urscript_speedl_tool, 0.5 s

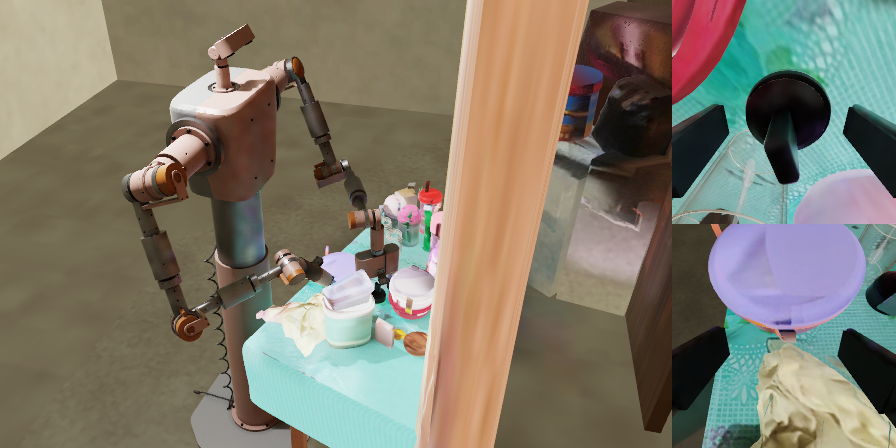R -46 1313 1603, 37 74 56, 84 0 -55, 78. L 136 1359 1603, 4 100 1, -93 4 -37, 78. Camera 1394, 0 56 83, 100 0 0

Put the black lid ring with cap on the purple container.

speedl(in_tool([0.000, 0.000, 0.000, 0.00, 0.00, 0.00]), a=5) # right
rq_move(0) # right
speedl(in_tool([0.001, 0.001, 0.007, 0.01, 0.00, 0.00]), a=5) # left
rq_move(90) # left
